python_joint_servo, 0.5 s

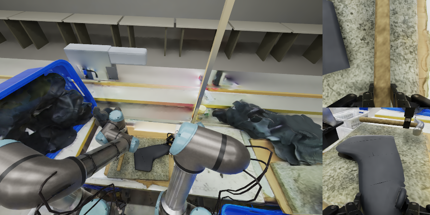R joints 70 -70 123 -106 -53 39, 413 -66 41, -25 72 -65, 94 33 0, 66. L joints 71 -88 130 -133 -90 -18, 427 225 75, 0 0 -100, 1 100 0, 30. Camera -47 -42 986, 68 3 -73, 6 -100 2
right.servo_j([1.230, -1.230, 2.143, -1.847, -0.931, 0.682])
right.gripper.move(0.066)
left.servo_j([1.239, -1.534, 2.274, -2.313, -1.569, -0.320])
left.gripper.move(0.030)

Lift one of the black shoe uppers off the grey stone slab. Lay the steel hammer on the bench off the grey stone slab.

right.gripper.move(0.026)
left.servo_j([1.240, -1.549, 2.261, -2.286, -1.569, -0.319])
left.gripper.move(0.000)
